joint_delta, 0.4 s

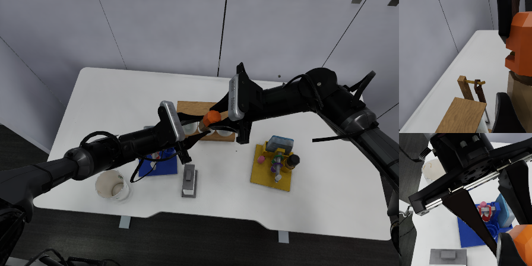R joints 23 108 -87 57 61 -95, 354 14 369, 2 80 -60, 100 2 6, 34. L joints -17 97 -42 56 -48 -16, 353 41 320, 49 -83 -28, -87 -44 -24, 30. Camera 83 24 858, 42 4 -91, 9 -100 0

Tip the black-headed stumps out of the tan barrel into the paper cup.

R476477476499531514466 L505500506499533501470
